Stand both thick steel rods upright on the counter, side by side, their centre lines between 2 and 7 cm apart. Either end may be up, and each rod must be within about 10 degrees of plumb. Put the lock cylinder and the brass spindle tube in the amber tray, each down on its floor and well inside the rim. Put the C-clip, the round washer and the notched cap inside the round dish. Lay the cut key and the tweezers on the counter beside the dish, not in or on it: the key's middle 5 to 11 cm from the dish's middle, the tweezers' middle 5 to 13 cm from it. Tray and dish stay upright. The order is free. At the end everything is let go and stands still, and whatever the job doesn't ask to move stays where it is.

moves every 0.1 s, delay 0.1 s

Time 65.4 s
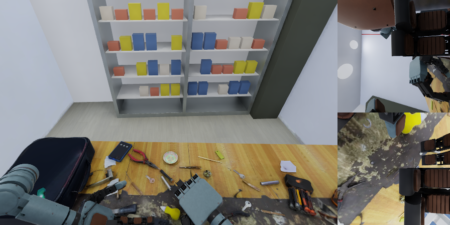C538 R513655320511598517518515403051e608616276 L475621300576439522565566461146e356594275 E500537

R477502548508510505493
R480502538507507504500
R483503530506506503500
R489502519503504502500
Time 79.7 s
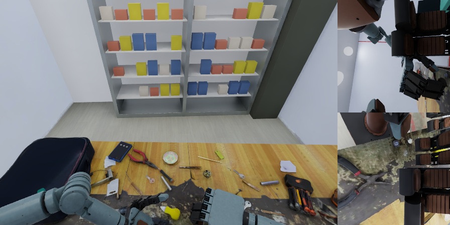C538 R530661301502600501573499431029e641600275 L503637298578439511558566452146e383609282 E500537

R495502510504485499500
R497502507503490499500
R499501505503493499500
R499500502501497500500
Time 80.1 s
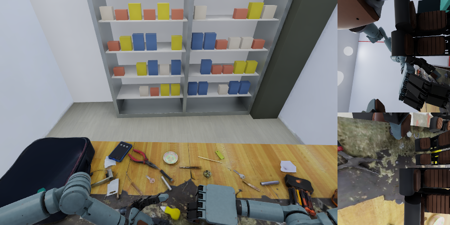C538 R529662303503600504583500445029e638595283 L503637298578439511558566452146e383609282 E500537

hold
hold
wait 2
L500501500
L500502500
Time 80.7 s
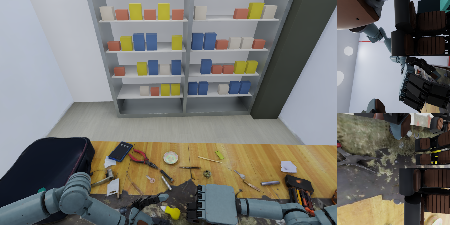C538 R529662304503600505584500445029e637594284 L503638298578439510558566452146e383609282 E500537

L500500500
L500500500
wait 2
L500501500
L500502500
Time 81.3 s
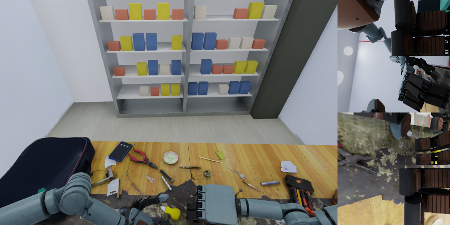C538 R529662304503600505584500445029e637594284 L503638298579439511558566452146e383609282 E500537

L500502500
L500503500
L500503500
L500503500
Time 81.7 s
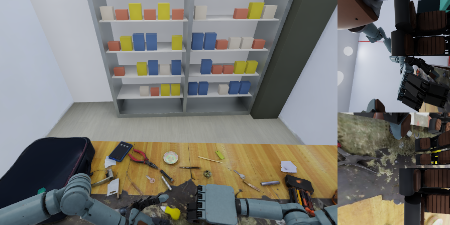C538 R529662303503600505584500445029e637594284 L503639298578439511558566452146e383610281 E500537

L500502500
L500502499
L501503499
L500503500
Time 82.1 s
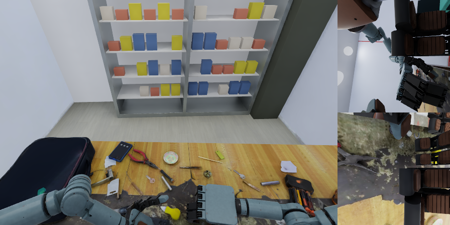C538 R529662303503600505584500445029e637594284 L503640298578439511558566452144e383610281 E500537

L500503500
L500500500
L500500500
hold
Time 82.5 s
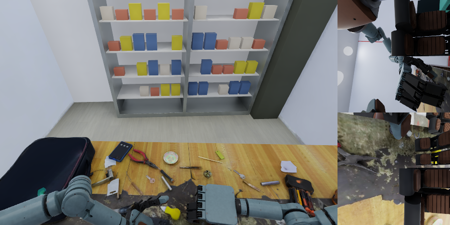C538 R529662303503600505584500445029e637594284 L503640298578439511558566452144e383610281 E500537

L499500500
L499499500
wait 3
L499497496
L499495493
L500498486
L501501481
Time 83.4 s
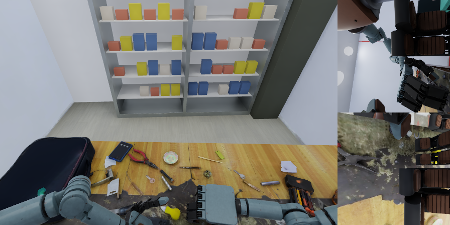C538 R529662303503600505584500445029e637594284 L503639295579439511558566452145e383611280 E500537

L508508486
L514515495
L517513499
L520509499
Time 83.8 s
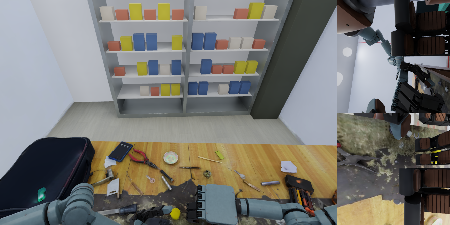C538 R529662303503600505584500445029e637594284 L508644291579439511558566452145e387613279 E500537

L523504499
L525501500
L520499500
L516499500
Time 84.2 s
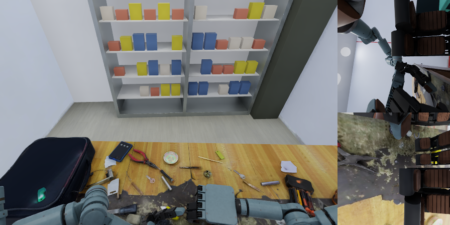C538 R529662303503600505584500445029e637594284 L517645291578439510558566452145e396615279 E500537

L510500500
L507499500
L503499500
hold
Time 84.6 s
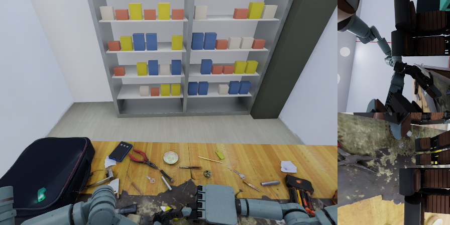C538 R529662303503600505584500445029e637594284 L521645291578439510558566452145e399615279 E500537

hold
hold
L502500500
L503500500
L504499500
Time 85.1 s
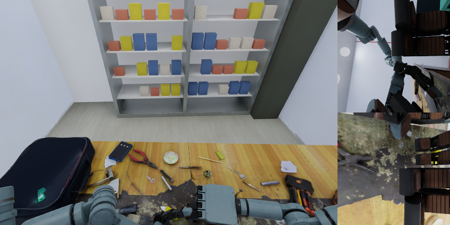C538 R529662303503600505584500445029e637594284 L521645291578439510558566452145e400615279 E500537

L504499500
L503499500
hold
hold
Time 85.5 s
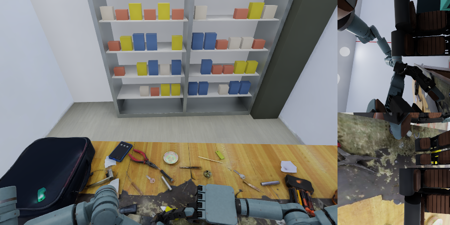C538 R529662303503600505584500445029e637594284 L522645291578439510558566452145e401615279 E500537

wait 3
L501500501
L501500502
L500500502
L500500502
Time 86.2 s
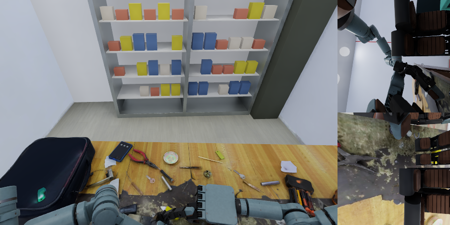C538 R529662303503600505584500445029e637594284 L523645292578439510558566452145e401615279 E500537

L500500503
L500500503
L500500503
L501500502
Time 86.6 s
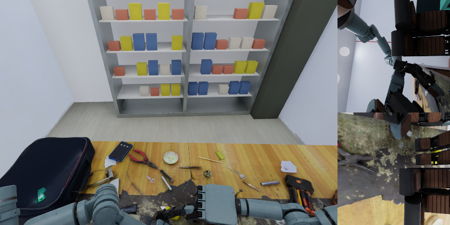C538 R529662303503600505584500445029e637594284 L523645293579439510558566452145e402615280 E500537

L501500502
L500500503
L500500503
L500500500
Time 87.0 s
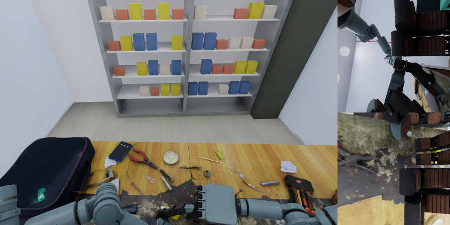C538 R529662303503600505584500445029e637594284 L523645293579439510557566451145e402615280 E500537

L500500500
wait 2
R495504500
R490508499500498500500
R493507499
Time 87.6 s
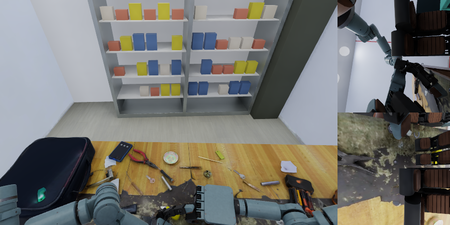C538 R526663303502600504584501446029e636595285 L523645293579439510557566452146e402615280 E500537

R498505500
R500503499
R500502498
R499500495
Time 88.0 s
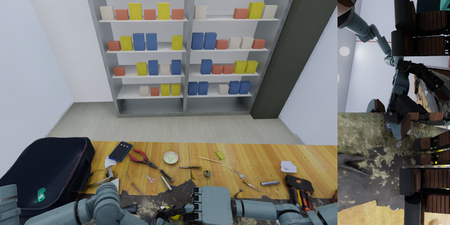C538 R526665303502600505584500446029e634596285 L523645293579439510557566452146e402615280 E500537

R498500492
R498500491
R499500490
R499500490
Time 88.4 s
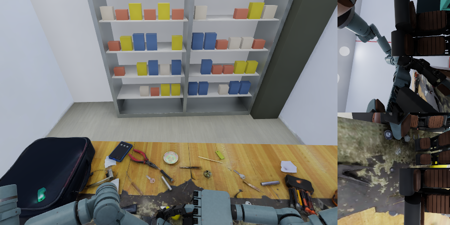C538 R525665299502600505585501447029e634597284 L523645293579439510557566451146e402615280 E500537

R498500490
R498500492
R499500494
R499500495
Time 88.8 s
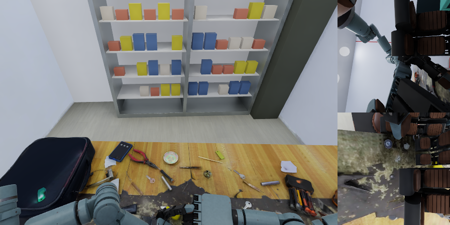C538 R525665297503600506584501446029e635599282 L523645293579439510557566451146e402615280 E500537

R499500496
R500499497
R500499498
R500499500
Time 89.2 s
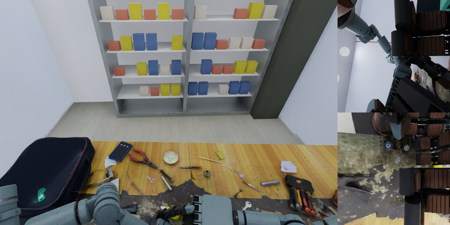C538 R525665297503600507584501446029e636599282 L523645293579439510557566451146e402615280 E500537

R500497502
R501494507 L500500500
R501491510 L500500499
R506495510500504500500 L502500498
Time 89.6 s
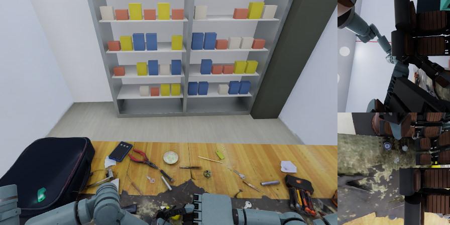C538 R525662298502600505585501447029e637598281 L523645293579439510558566452146e402615280 E500537

R510499508500507500500 L504500498
R512500507500507500500 L504500499
R511500506499507500500 L504500500
R508500504499505500500 L503500501
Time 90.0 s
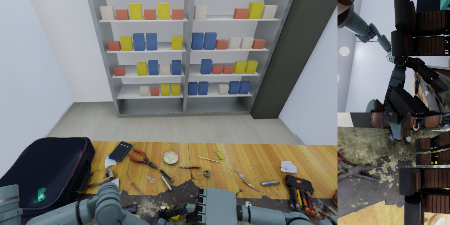C538 R529662302503600505578500438029e640598278 L524645293579439510558566452146e403615280 E500537

R506500503500503500500 L501500502
R503500502
hold
hold
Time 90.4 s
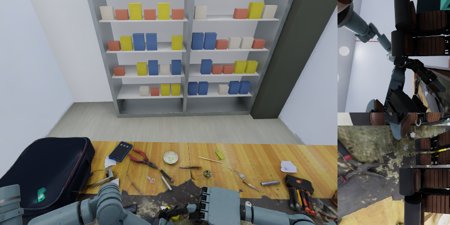C538 R531662302503600504577500436029e640598278 L524645293579439510557566451146e404615280 E500537

hold
R494501495500492500500
R489503490500484500500
R491503493502486500500
R493502496502490500500
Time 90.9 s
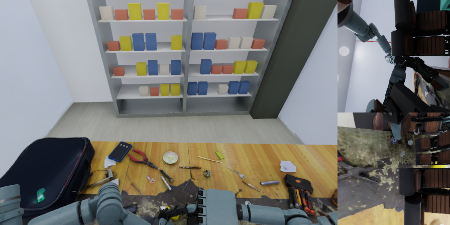C538 R528663299502600504586501449029e637595283 L524645293579439511557566451147e404615280 E500537

R496504497500495499500
R499505499
R500503499e496497505
R500503499e496497505
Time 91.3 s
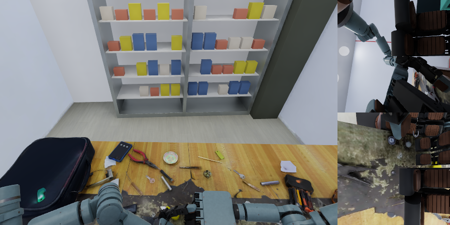C538 R527665298503600504588500452029e634594287 L525645293579439510557566451147e404615280 E500537

R500501499
R500500498
R501500497
R503500496
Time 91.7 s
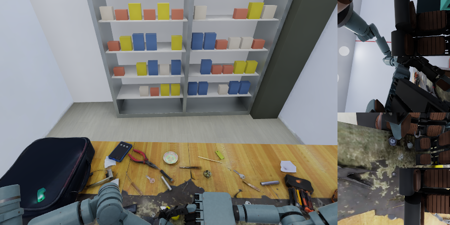C538 R527665297502600505588500453029e634593287 L525645293579439510557566451147e404615280 E500537

R504500497
R504501497
R503501497
R503501498
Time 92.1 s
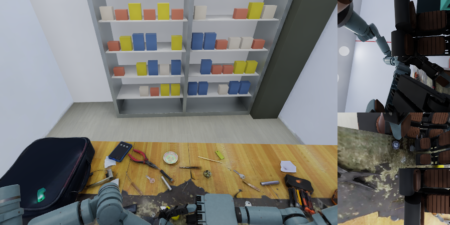C538 R528665296502600504588500453029e635593287 L525645293579439510557566451147e404615280 E500537

R502500499
R501500499
hold
hold
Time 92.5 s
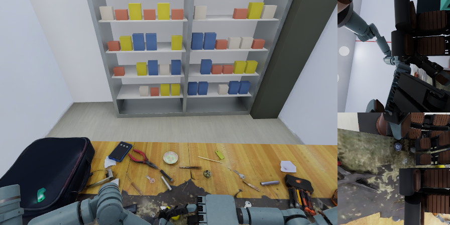C538 R529665296502600504588500452029e635593286 L525645293579439510557566451147e404615280 E500537

R500498501
R500496503
R500494507
R501492510
R510494509501505500500
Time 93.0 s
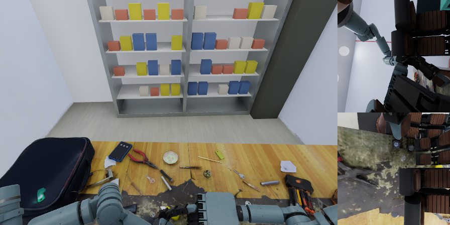C538 R529662298502600504588500453029e637592285 L525645293579439510557566451147e404615280 E500537

R518498507501510500500
R521499505499511501500
R521499505499511501500
R516500504499509500500
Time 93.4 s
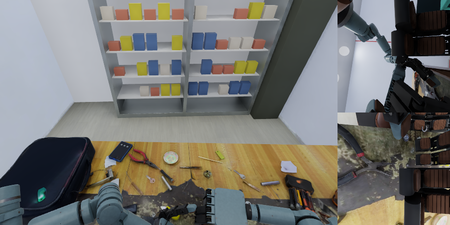C538 R537662301502600505580501439029e643592280 L525645293579439510557566451147e404615280 E500537

R510500502499506500500
R505500500
hold
hold
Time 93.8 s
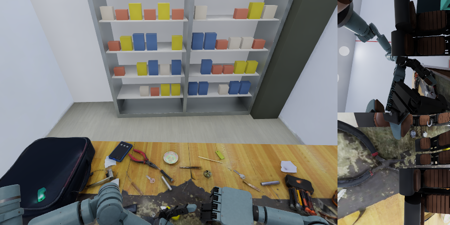C538 R540662302503600504576501435029e646592277 L525645293579439510557566451147e404615280 E500537

hold
R498505500500492500500
R496509500500484500500
R498509503503489499500
R500506503502497499500
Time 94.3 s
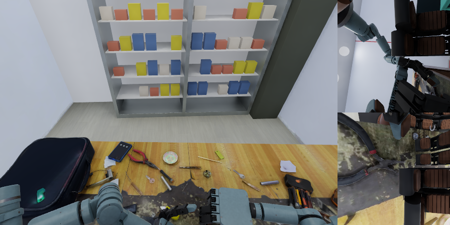C538 R539664302502600505585501447029e643591282 L525645293579439511558566452147e404615280 E500537

R500503499
R500502498
R500501495
R500500492
